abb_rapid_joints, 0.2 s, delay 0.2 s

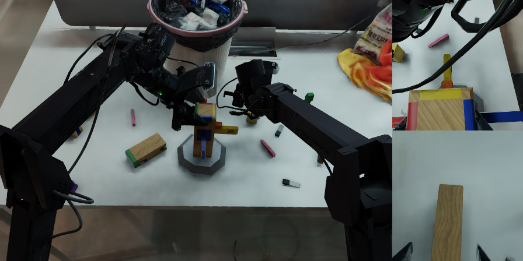R joints 22 129 107 -27 25 27, 572 -136 86, 69 -16 -71, -23 -97 0, 51. L joints -23 128 127 -67 39 59, 429 11 185, 2 -71 -71, -100 -2 0, 48. Camera -2 12 716, 58 2 -81, 6 -100 2
T_ROB_R: MoveAbsJ [22.3,129.0,107.2,-26.6,25.1,27.4], vmax, fine, tool0;
T_ROB_R: g_MoveTo 51.2;
T_ROB_L: MoveAbsJ [-23.4,127.8,127.5,-66.5,39.2,59.1], vmax, fine, tool0;
T_ROB_L: g_MoveTo 47.9;

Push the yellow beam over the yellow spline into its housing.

T_ROB_R: MoveAbsJ [21.5,132.5,108.2,-23.9,24.7,26.8], vmax, fine, tool0;
T_ROB_R: g_MoveTo 52.4;
T_ROB_L: g_MoveTo 33.8;
